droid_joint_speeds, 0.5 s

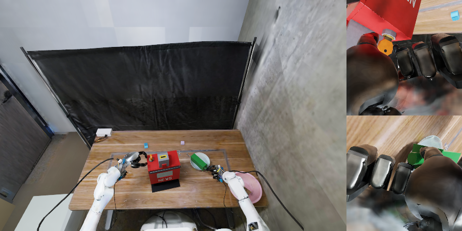R joints -60 -53 3 -109 39 -53 2, 542 -316 85, 39 80 -46, -42 60 68, 17, tips 6 -144 241, 6 -170 240, 13 -140 144, 30 -147 140, 45 -146 122. L joints 60 41 -8 -136 12 23 -44, 511 138 315, 11 -70 -71, 99 15 0, 34, tips -41 137 239, -41 180 239, -17 145 148, 0 151 137, 18 158 128. Camera -85 -9 1340, 71 -4 -71, -5 -100 1

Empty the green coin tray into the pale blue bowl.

[0.41, -0.05, -0.24, 0.63, 0.15, -0.02, 0.66, 1.00, 0.000, 0.000, 0.000, 0.000, 0.000, 0.000, 0.000, 0.000, 0.000, 0.000, 0.000, 0.000, 0.000, 0.000, 0.000, 0.00, 0.00, 0.00, 0.00, 0.00, 0.00, 0.00, 0.66, 0.000, 0.000, 0.000, 0.000, 0.000, 0.000, 0.000, 0.000, 0.000, 0.000, 0.000, 0.000, 0.000, 0.000, 0.000]
